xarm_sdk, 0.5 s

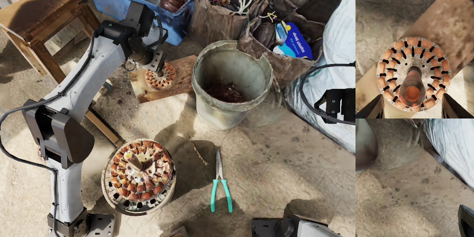R 278 -351 319, 48 -1 -88, 2 -100 2, 98. L 510 107 178, 44 -19 -88, -43 -90 -1, 55. Camera 52 0 723, 42 3 -91, 4 -100 -2
right.set_servo_cartesian([277.6, -351.1, 318.7, 178.5, -28.6, 1.8])
right.set_gripper_position(849)
left.set_servo_cartesian([510.5, 106.8, 178.2, -179.2, -28.6, -25.6])
left.set_gripper_position(472)

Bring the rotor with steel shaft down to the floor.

right.set_gripper_position(850)
left.set_servo_cartesian([545.7, 90.4, 149.4, -180.1, -32.4, -25.0])
left.set_gripper_position(443)
